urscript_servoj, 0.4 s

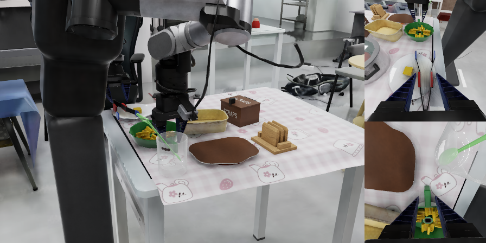R joints -86 -44 99 -129 116 -69 -78, 204 -83 32, 2 -6 -100, -99 -15 -1, 44. L joints 28 79 -11 -100 -41 -62 31, 136 282 59, 2 -83 -56, -99 -8 8, 56. Camera -142 -1011 495, 35 86 -37, 93 -38 -1
servoj([-1.5072, -0.7728, 1.7218, -2.2483, 2.0259, -1.1971, -1.3586]) # right
rq_move(146) # right
servoj([0.4839, 1.3824, -0.1892, -1.7411, -0.7207, -1.0770, 0.5355]) # left
rq_move(116) # left

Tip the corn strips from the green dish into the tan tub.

servoj([-1.4896, -0.7595, 1.7362, -2.2291, 2.0466, -1.1886, -1.3586]) # right
rq_move(144) # right
